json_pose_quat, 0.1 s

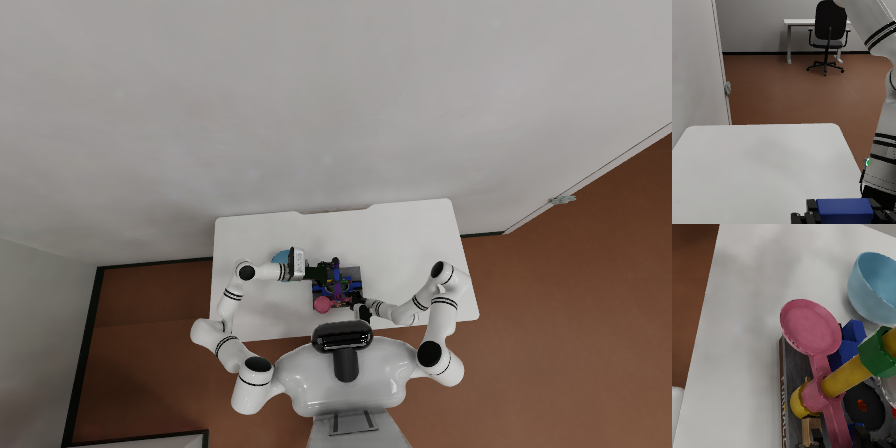R 226 -47 88, 31 53 -79, 93 0 37, 30. L 293 4 308, -3 -86 -50, -100 3 1, 44. Camera 74 11 1396, 36 -2 -93, -10 -100 -1
{"right": {"position": [0.226, -0.047, 0.088], "rotation": [0.063, -0.630, -0.705, -0.319], "gripper": 0.030}, "left": {"position": [0.293, 0.004, 0.308], "rotation": [0.361, 0.604, -0.621, 0.345], "gripper": 0.044}}

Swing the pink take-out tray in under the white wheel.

{"right": {"position": [0.217, -0.047, 0.086], "rotation": [0.075, -0.654, -0.685, -0.312]}, "left": {"gripper": 0.000}}
